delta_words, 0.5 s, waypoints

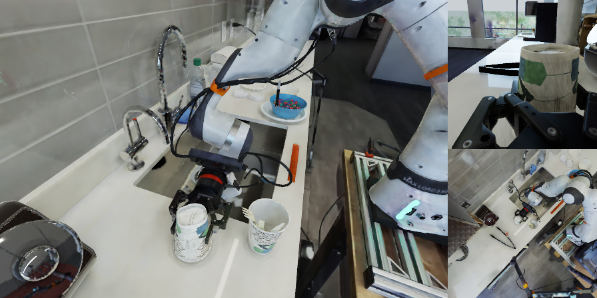R -50 431 256, -25 3 -97, -97 -2 25, 74. Camera 500, 3 61 79, 100 -5 0

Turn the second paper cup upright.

R right 9 up 9 tipaway 1 ccw 1 tipright 1
